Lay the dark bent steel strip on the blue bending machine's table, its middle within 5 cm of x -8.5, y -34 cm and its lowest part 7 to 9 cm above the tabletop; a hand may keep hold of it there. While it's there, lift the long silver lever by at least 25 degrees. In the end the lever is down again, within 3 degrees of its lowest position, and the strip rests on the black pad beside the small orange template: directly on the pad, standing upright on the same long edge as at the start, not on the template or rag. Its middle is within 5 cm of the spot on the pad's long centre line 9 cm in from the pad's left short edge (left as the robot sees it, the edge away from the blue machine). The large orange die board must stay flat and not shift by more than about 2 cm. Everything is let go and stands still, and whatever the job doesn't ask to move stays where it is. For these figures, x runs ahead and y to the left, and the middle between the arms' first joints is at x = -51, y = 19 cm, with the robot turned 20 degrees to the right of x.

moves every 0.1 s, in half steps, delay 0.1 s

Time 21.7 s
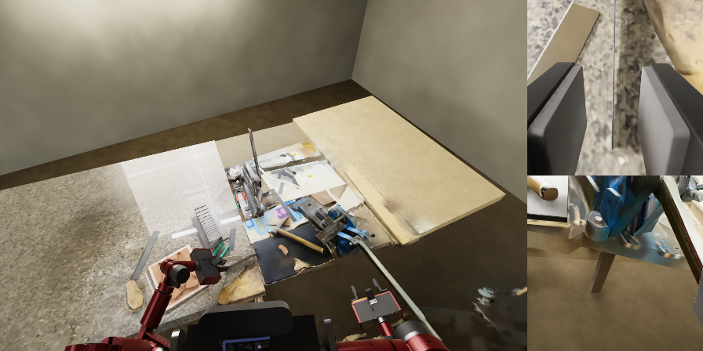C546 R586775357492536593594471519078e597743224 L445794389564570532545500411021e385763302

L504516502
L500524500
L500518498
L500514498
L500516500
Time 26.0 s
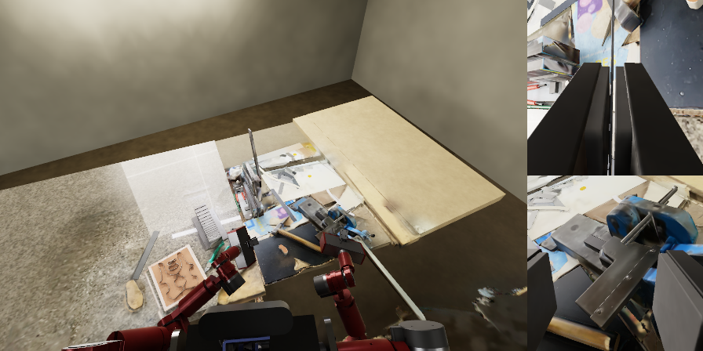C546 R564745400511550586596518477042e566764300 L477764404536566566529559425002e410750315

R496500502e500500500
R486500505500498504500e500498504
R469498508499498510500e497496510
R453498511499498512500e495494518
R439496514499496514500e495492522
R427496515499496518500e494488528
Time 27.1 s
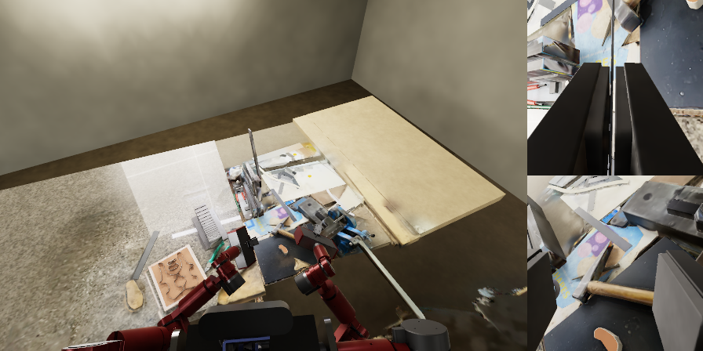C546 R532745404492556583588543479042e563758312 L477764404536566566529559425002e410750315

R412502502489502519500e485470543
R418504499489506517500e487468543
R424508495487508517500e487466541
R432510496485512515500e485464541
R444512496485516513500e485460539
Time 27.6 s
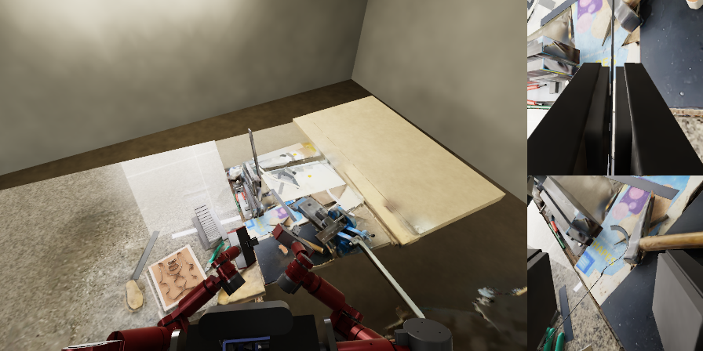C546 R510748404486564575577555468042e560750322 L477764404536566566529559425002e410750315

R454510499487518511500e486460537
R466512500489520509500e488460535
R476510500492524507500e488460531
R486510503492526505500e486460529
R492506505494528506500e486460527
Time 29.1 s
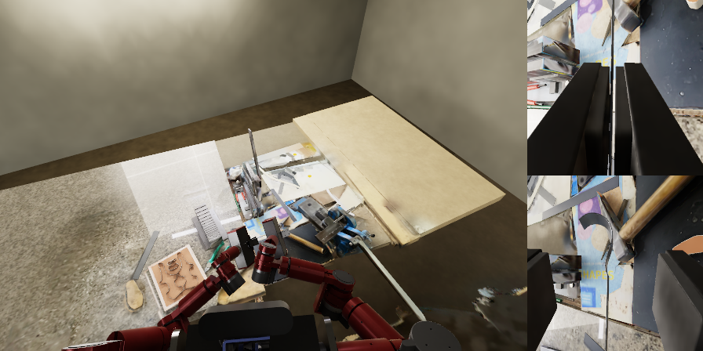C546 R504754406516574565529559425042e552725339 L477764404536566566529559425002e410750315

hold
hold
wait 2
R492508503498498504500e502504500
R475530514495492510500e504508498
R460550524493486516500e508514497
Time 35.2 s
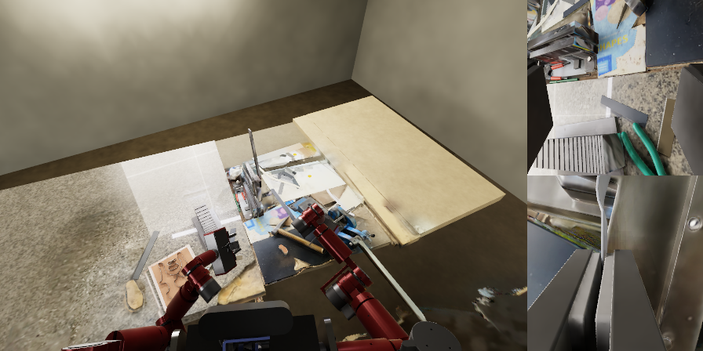C546 R556778423522594527575501434002e568729345 L461741389536566566528560425050e409750316

R508502499e504502500
hold
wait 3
R500502500
R500504500
R500504500
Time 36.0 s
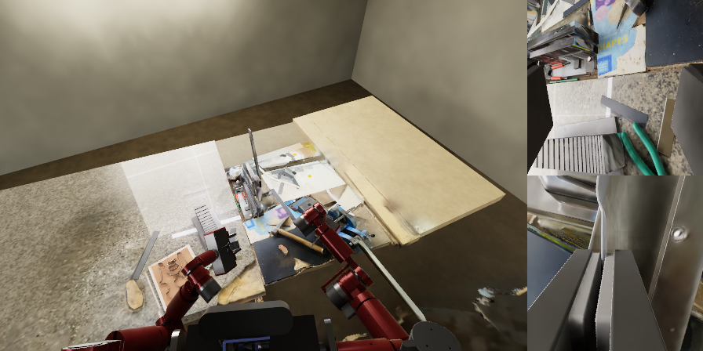C546 R558779423522594526576500435002e569729345 L461741389536566566528560425050e409750316

R500504498
R500506498
R500506500
R502504500
R500504500
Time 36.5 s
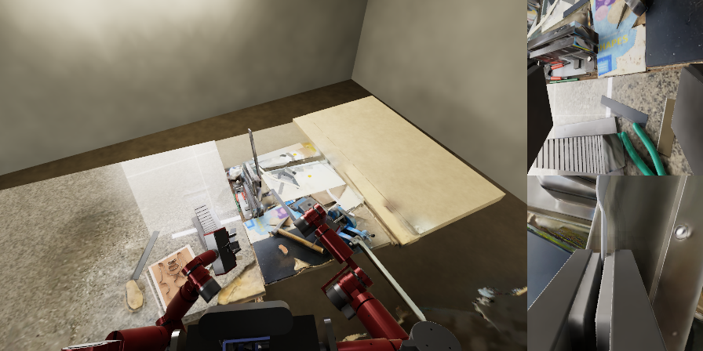C546 R558780423522594526576500435002e569730345 L461741389536566566528560425050e409750316

R500506500
R500506500
R500500500
R500500500
hold
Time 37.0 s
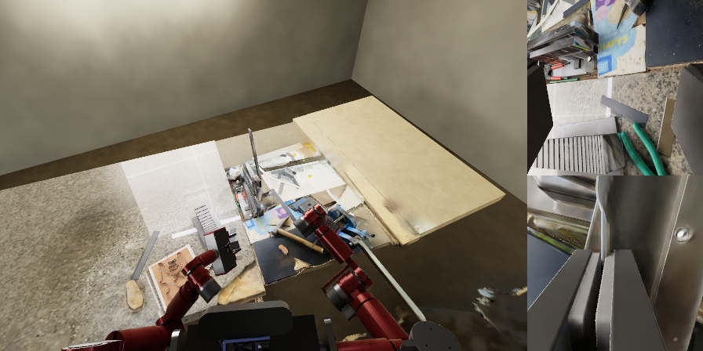C546 R558780423522594526576500435002e569730345 L461741389536566566528560425050e409750316

hold
R500500500500500500519
R500500500500500500519
R500500500500500500508
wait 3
R500476500
R500450500
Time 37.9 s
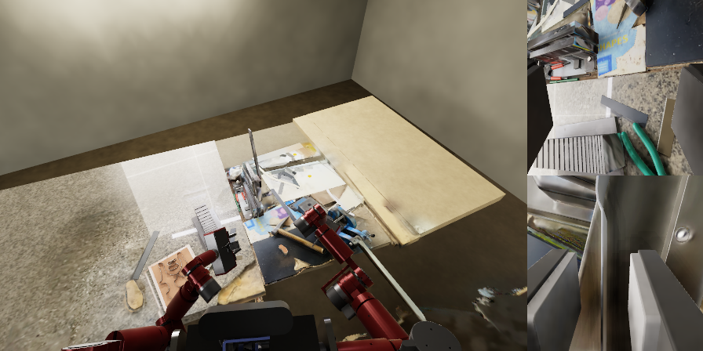C546 R558780423523594526576499435021e569730345 L461741389536566566528560425050e409750316

R514442469499490486530
R530442436498482472530
R535450424496480470514
R533452426496478470500
R533450426496478470500
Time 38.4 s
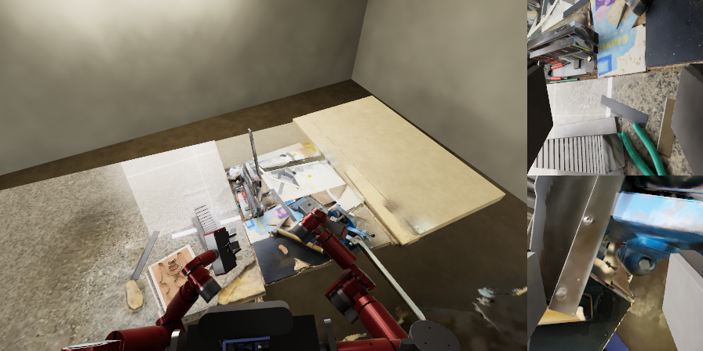C546 R565765409538589527582482445051e572734343 L461741389536566566528560425050e409750316

R535448424496480470500
R519472461499488484500
R505496492
hold
hold
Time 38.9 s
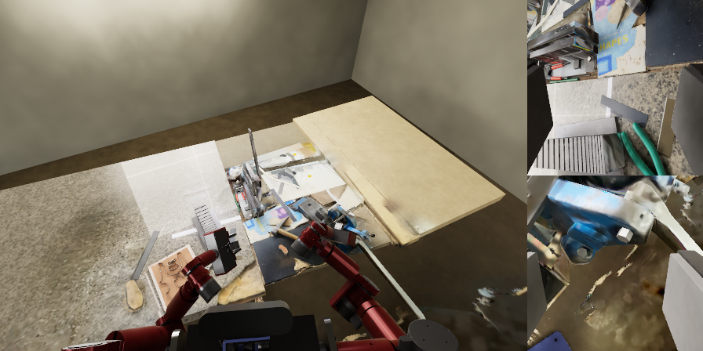C546 R570757398548582530583467455051e577739339 L461741389536566566528560425050e409750316

hold
R514506499502500494500e508506497
R548520495503498478500e533524484
R587538484505492460500e566544466
R610554467503484446500e594558446
R616568447496474436500e609562425
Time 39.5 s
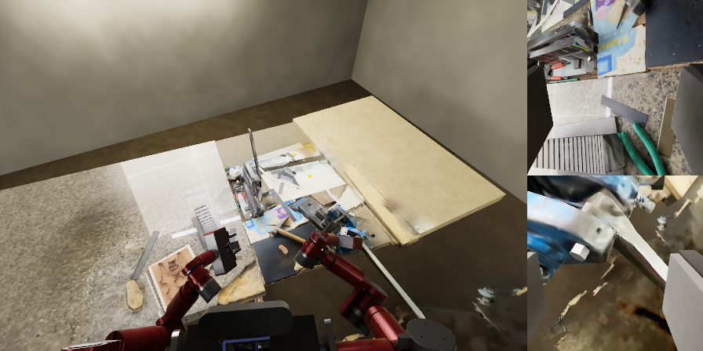C546 R582762396563569536577452458051e585744335 L461741389536566566528560425050e409750316

R601578426486466433500e614554411
R580582411480460439500e610538405
R560578408475458448500e600524408
R543566417476466462500e577510425
R526542444483480479500e547502453
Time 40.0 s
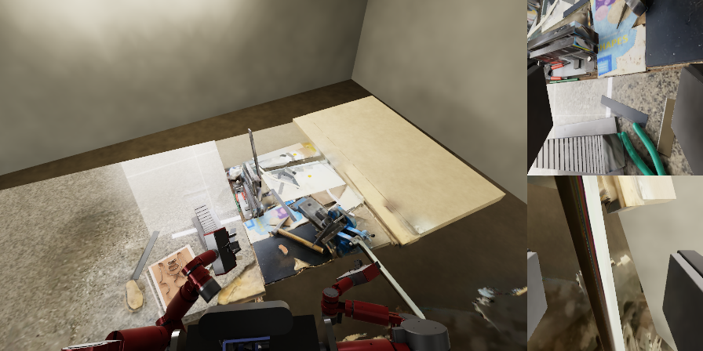C546 R603780376575537554550414490051e611755314 L461741389536566566528560425050e409750316

R512516477493492492500e517500481
R502504496
hold
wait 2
R510504507500500500494
R519506513500500500494
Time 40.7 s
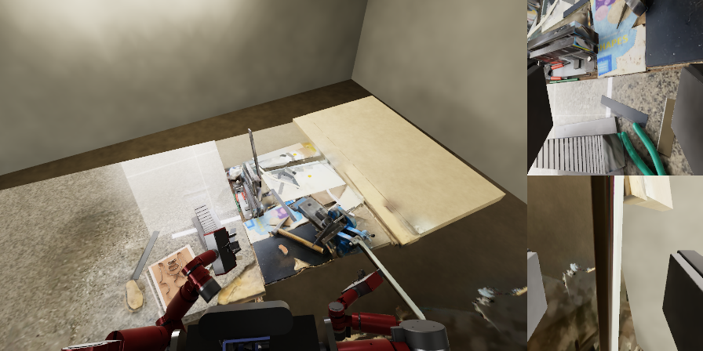C546 R606784372574535557544410498049e616755309 L461741389536566566528560425050e409750316

R523506516
R523506516
R523506514
R523508516500502500492
R523508516500502500492
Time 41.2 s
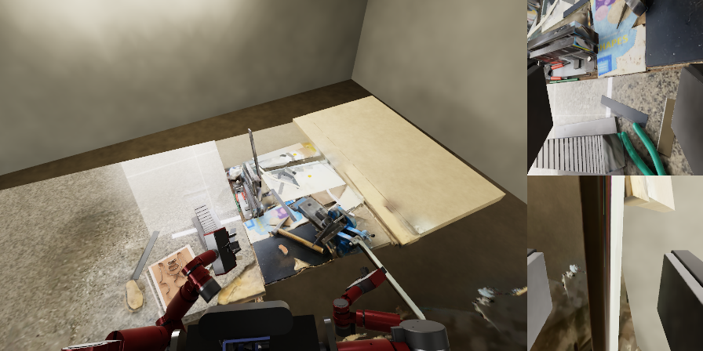C546 R611787376574535557544410498044e620754309 L461741389536566566528560425050e409750316

R523508516
R519508513
R517506511502500500494
R515504511502500500494
R510502507500500500490
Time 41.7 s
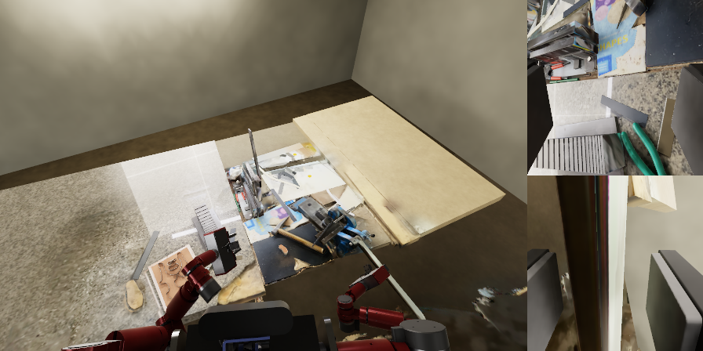C546 R616789379574535557544410498036e622752309 L461741389536566566528560425050e409750316

R504500502500500500491
hold
hold
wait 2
R502492498496500496500
R502486496492500493500
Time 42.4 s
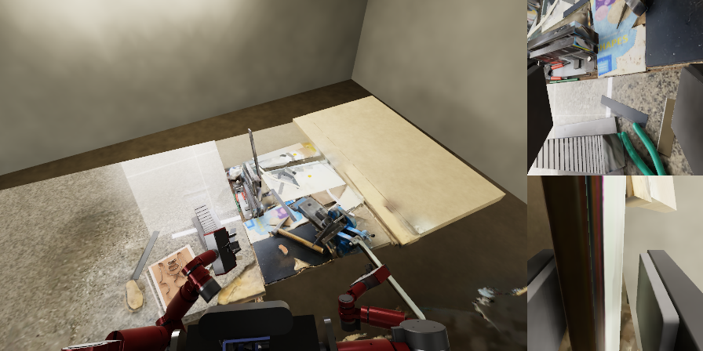C546 R617789380574535557544410498028e623752309 L461741389536566566528560425050e409750316

R502472494487500491500
R504462494481500487500
R504458496479500485500
R502456498479500485500
R498456502481500485500
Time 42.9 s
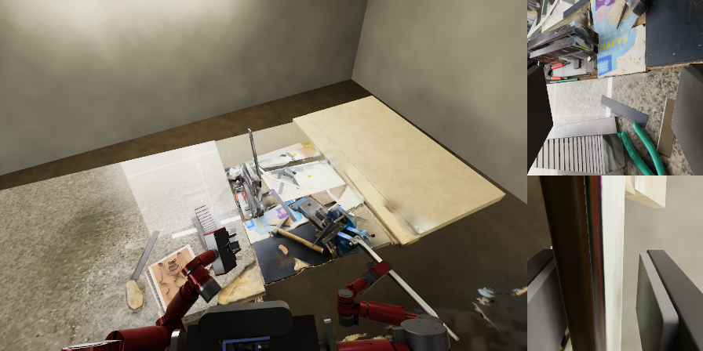C546 R618780378579535551533406514027e622750313 L461741389536566566528560425050e409750316

R498458504481500485500
R496468504485500489500
R496474504489500491500e500472538
R498482504492500495500e504470536
R500482506496498496500
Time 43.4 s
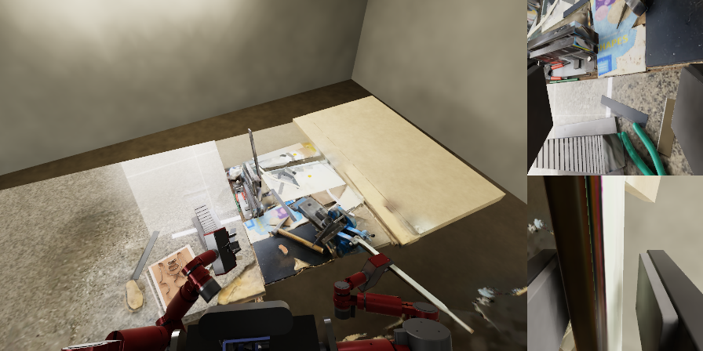C546 R617772378583533545522407528027e621746321 L461741389536566566528560425050e409750316

R500492502
hold
hold
hold
R500512500506500504500
R500524498511502509500
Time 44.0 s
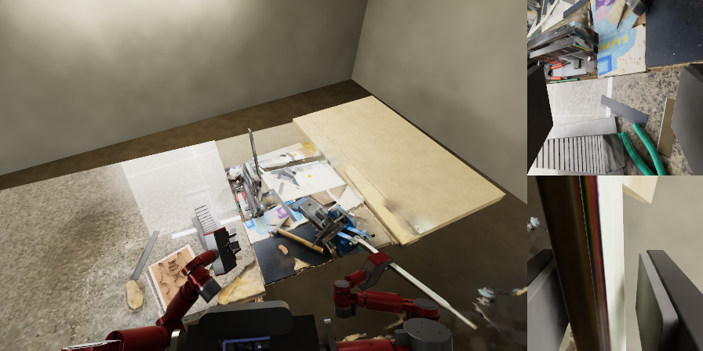C546 R617771379583533546521407528027e621744322 L461741389536566566528560425050e409750316

R502518496508502507500
R500518498508500507500
R500526500513500509500e508498497
R502528498513500509500e510498493
R502516500510500507500
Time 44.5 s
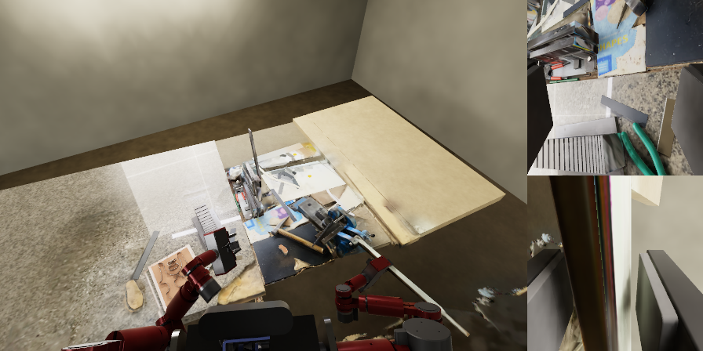C546 R617777378580534549529406518027e623745320 L461741389536566566528560425050e409750316

R500520498510500507500
R500526500513500509500
R500530500513500511500
R500520500508500507500
R500520500508500507500
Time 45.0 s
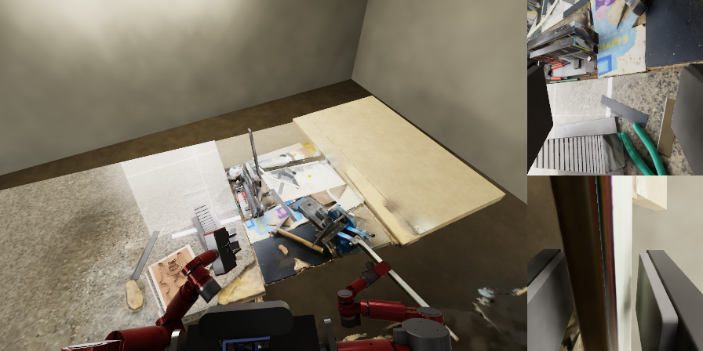C546 R617782379577535553536407508027e624747317 L461741389536566566528560425050e409750316

R498526504513500509500
R498524502511502509500
R498522502510500507500
R496520504510500507500
R498514502506500504500
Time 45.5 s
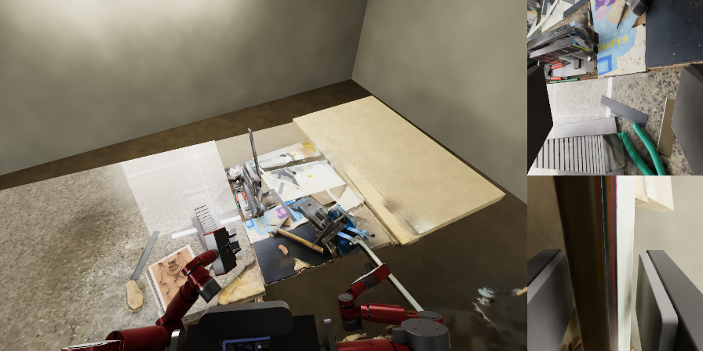C546 R617789380575535557544410498027e624748314 L461741389536566566528560425050e409750316

R498508500504500504500
R500504500502500502515
R500502500502500500515
R500500500500500500505
hold
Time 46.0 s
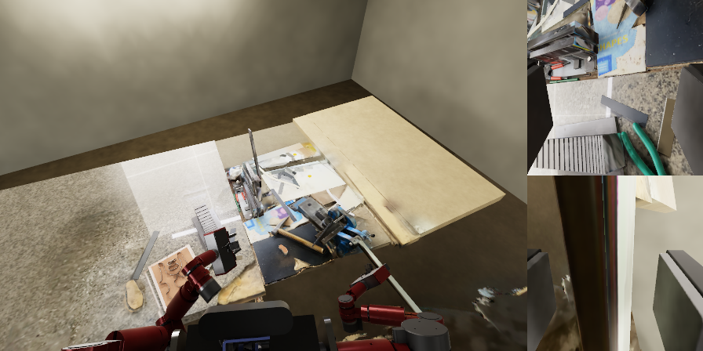C546 R616790380574535557545411496042e624749314 L461741389536566566528560425050e409750316

hold
hold
R477484482
R454468465
R435452478505508514500
R428440493508516529500
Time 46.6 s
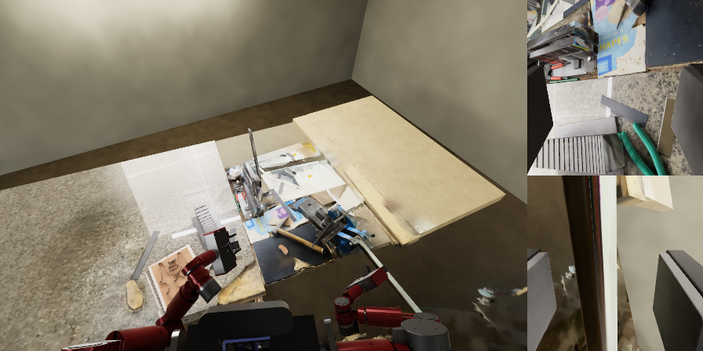C546 R610784376575536556546411495042e620750315 L461741389536566566528560425050e409750316

R424436501510516535500
R422432501510516535500
R422432501510516533500
R420432503512516533500
R452460503507510520500
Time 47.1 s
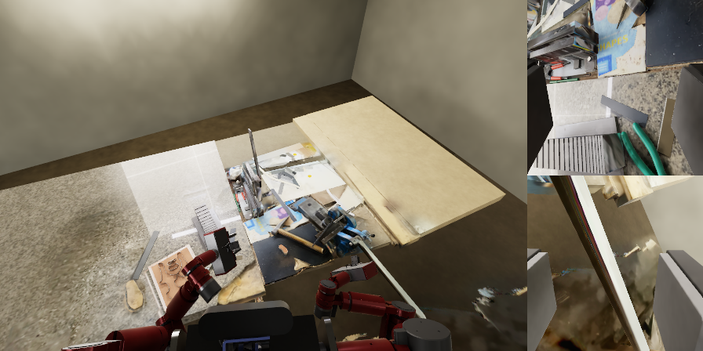C546 R592767375571552548567429478042e604752324 L461741389536566566528560425050e409750316

R484490503502502506500
hold
hold
hold
R498500506502500502500e498498502
R493498522506504506500e492496507
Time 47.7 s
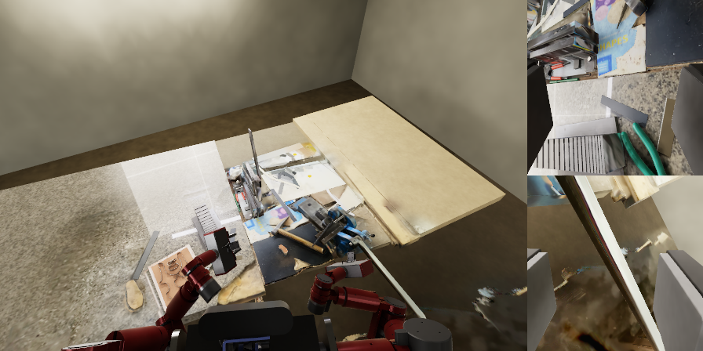C546 R588764375569555547571434475042e598751327 L461741389536566566528560425050e409750316

R485496543509510513500e481490517
R478496565511512519500e470486524
R473494580515516523500e464480530
R468494588516518527500e458476533
R466496594514518531500e454472533
